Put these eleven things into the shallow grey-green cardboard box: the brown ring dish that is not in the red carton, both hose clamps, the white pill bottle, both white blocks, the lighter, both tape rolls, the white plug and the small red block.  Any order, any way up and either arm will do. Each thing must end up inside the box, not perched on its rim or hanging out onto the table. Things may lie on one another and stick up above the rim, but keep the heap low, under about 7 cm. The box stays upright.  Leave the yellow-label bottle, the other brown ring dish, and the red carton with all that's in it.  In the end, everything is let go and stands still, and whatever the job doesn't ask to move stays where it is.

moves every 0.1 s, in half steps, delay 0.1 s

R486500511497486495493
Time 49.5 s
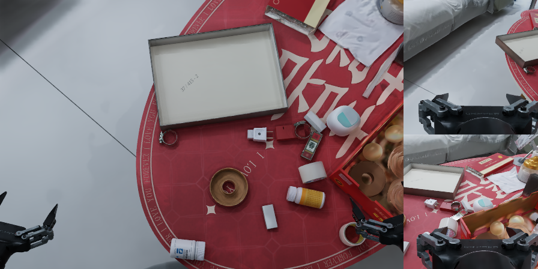C576 R582741286477560577595497531104e579701141 L418745282520560578597497477104e434706139

R474500520493472487493
R473500525493468485489
R476502520491468486492e616472552
R479502517491468486489e618462558
R481504515491468486492
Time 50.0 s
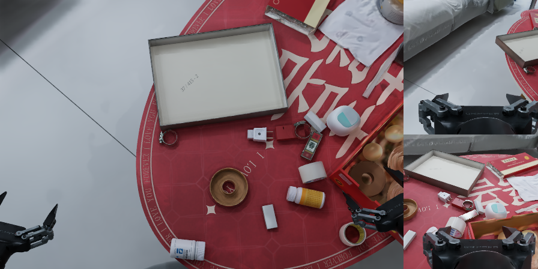C576 R576741290466567566584490554091e600698151 L418745282520560578597497477104e434706139

R483504514491468486489
R485502516491468486492
R485504514491468486489e587446579
R487506513493468485492e582436582
R486510511493468485489
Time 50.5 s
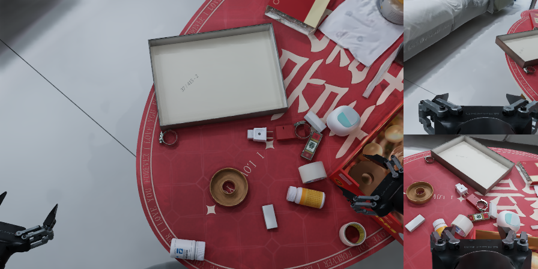C576 R571742294458577548562485577075e624687170 L418745282520560578597497477104e434706139

R486510509491470486492
R486510511491468486489
R486512511491468486492e549418600
R490516510491470486489e542406603
R492518508491468486492
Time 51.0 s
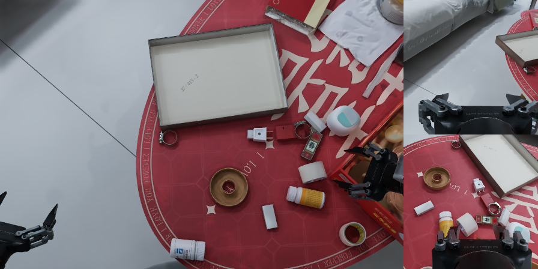C576 R566744296457586529535486593059e638668194 L418745282520560578597497477104e434706139

R493520506491468486495
R497522507492468483500
R497526503492468483500
R498528500490470484500
R496530499490470484500
